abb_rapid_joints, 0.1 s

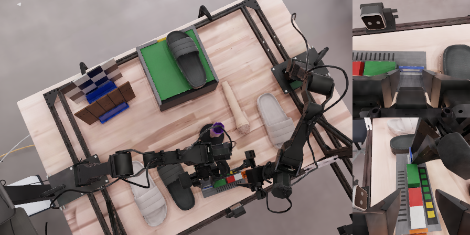R joints 47 118 77 -14 45 46, -266 -47 100, 18 78 -59, 97 -23 0, 44. L joints -18 129 94 -47 38 -104, -241 64 63, -62 8 -78, 12 99 0, 35. Camera -164 170 1386, 16 -9 -98, -45 -89 1
T_ROB_R: MoveAbsJ [47.0,118.5,76.8,-14.3,44.7,45.7], vmax, fine, tool0;
T_ROB_R: g_MoveTo 43.9;
T_ROB_L: MoveAbsJ [-18.0,128.5,94.1,-47.3,37.8,-103.7], vmax, fine, tool0;
T_ROB_L: g_MoveTo 34.8;

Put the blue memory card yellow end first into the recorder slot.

T_ROB_R: g_MoveTo 43.8;
T_ROB_L: g_MoveTo 30.6;
